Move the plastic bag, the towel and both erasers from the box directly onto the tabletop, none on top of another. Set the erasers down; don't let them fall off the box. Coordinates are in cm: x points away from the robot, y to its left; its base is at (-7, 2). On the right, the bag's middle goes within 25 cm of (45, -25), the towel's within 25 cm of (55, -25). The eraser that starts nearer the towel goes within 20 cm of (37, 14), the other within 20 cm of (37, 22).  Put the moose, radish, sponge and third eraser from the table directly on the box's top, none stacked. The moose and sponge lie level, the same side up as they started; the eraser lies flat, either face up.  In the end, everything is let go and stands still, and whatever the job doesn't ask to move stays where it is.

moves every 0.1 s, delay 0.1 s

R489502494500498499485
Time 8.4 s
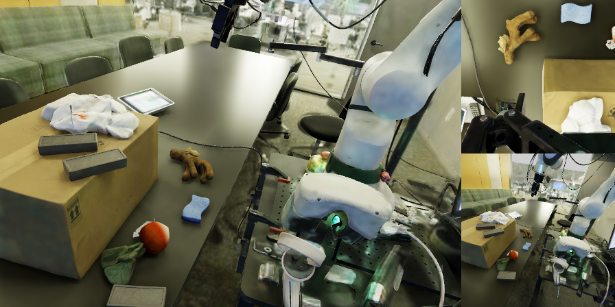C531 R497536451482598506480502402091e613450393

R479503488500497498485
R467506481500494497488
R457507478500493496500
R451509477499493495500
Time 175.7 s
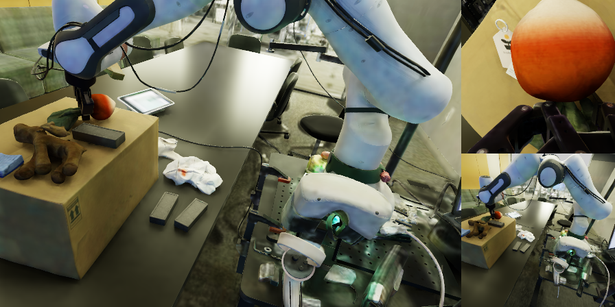C531 R403597443484596522557527423037e518494393

R500504499
R501503499
R501503499
R501503499500501500540
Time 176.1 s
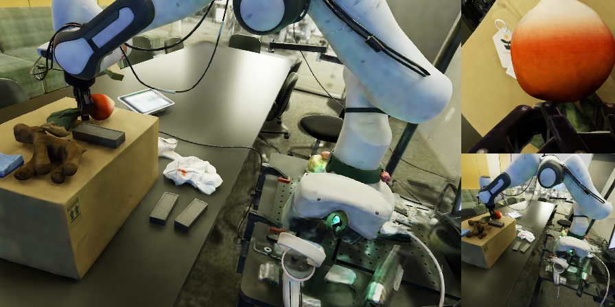C531 R403597443484596522557527423037e518494393

R501503499500501500540
R501502499500501500540
R502500499500500500531
R504487497500501500523
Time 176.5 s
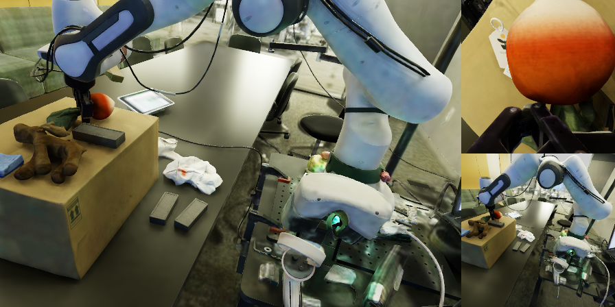C531 R402599443483596522557527423062e518495393

R505475494500501500514
R508458491500501500505
R512445489
R518440490
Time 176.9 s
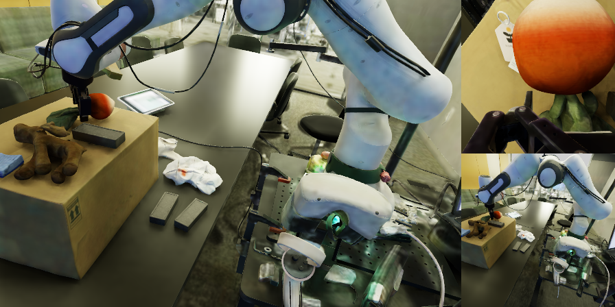C531 R400595442481596522557529423077e519493393

R524440493501501496500
R529448497501501495500
R531455499501501495500
R532463499501501496500
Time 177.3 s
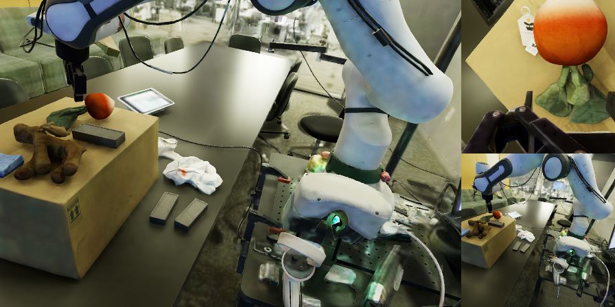C531 R400579441480596521557529423077e523486392

R532468499501501496500
R532473498501501495500
R531476498501501495500
R531479498501501496500
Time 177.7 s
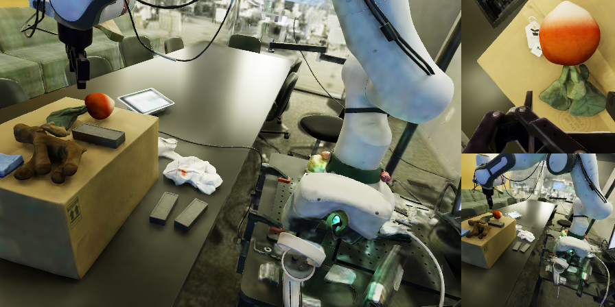C531 R403570441480596521557529423077e527480392

R530481498501501496500
R528486498500501496500
R526490498500501496500
R523493498501501496500
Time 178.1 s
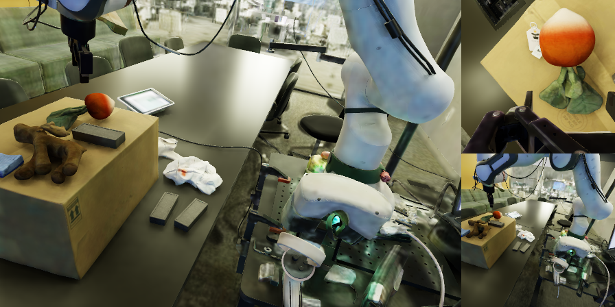C531 R406566441480596521557529423077e529477392

R522495498501501496500
R521495497501501496500
R520495498501501496500
R518495498501501496500
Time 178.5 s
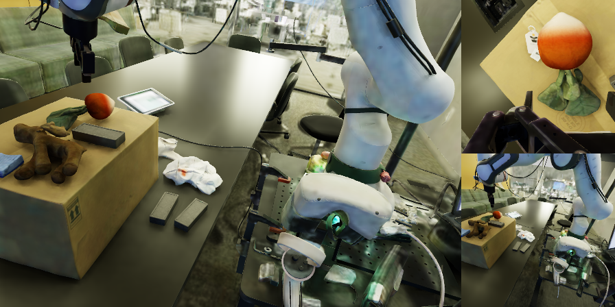C531 R407566441481596522557529423077e530476392

R513496498
R507498499
R503501500
R500502501
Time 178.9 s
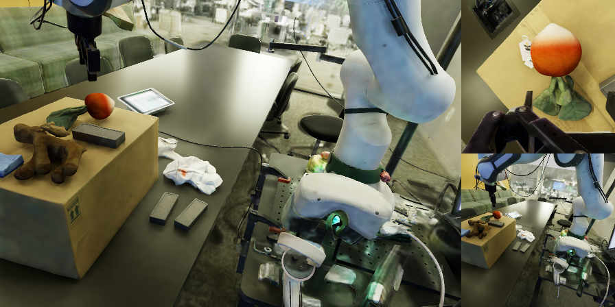C531 R411564441484596522557528423077e532473391

R498502501
R497501501
R496500501
R496500501
R496500501
R496500501
R496500501
R496500501
R496501501
R497501501
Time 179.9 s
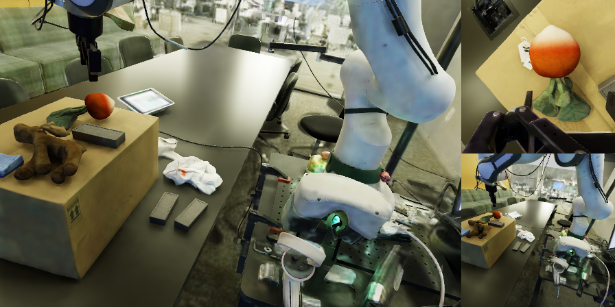C531 R412564441484596522557527423077e533473391

R498502501
R498502501
hold
hold
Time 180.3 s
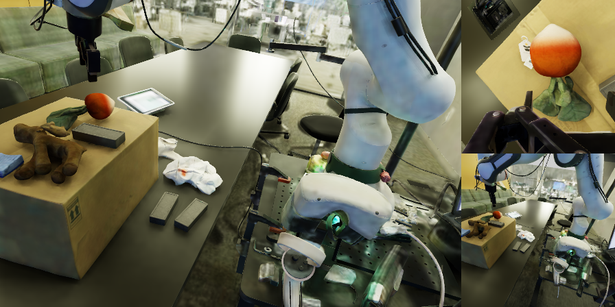C531 R411564441484596523557528423077e532473391

hold
hold
hold
hold
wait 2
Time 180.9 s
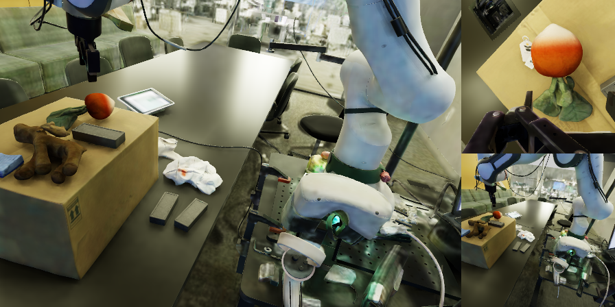C531 R411565441484596523557528423077e532474391

hold
hold
hold
hold
